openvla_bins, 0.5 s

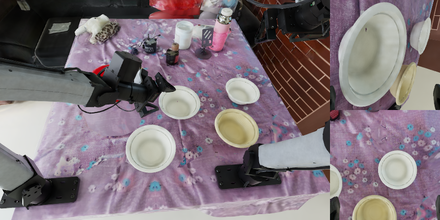R 293 -190 447, -10 8 99, 99 -6 10, 98. L -6 -39 580, 73 10 68, 58 -63 -52, 98. Camera 561, 5 -55 -83

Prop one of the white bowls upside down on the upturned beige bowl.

128 128 128 128 128 128 255 133 130 134 129 129 128 254
